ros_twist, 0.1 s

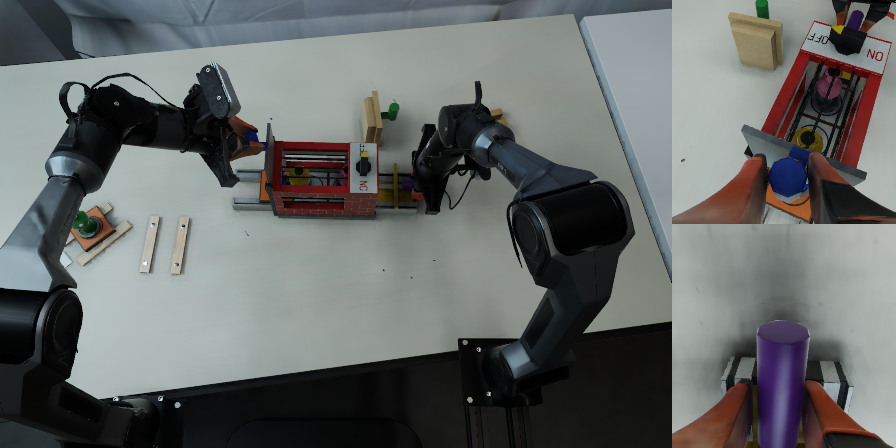R 343 -225 49, 3 11 -99, -99 16 -2, 22. L 384 61 209, 17 -69 -70, -97 -24 0, 19. Camera 6 -2 869, 32 -7 -94, -14 -99 2

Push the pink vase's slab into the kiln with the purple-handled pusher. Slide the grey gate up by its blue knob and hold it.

right_twist: {linear: {x: 0.002, y: 0.023, z: 0.005}, angular: {x: 0.00, y: 0.00, z: 0.00}}
right_gripper: {position: 0.011}
left_twist: {linear: {x: 0.000, y: 0.000, z: 0.000}, angular: {x: 0.00, y: 0.00, z: 0.00}}
left_gripper: {position: 0.006}
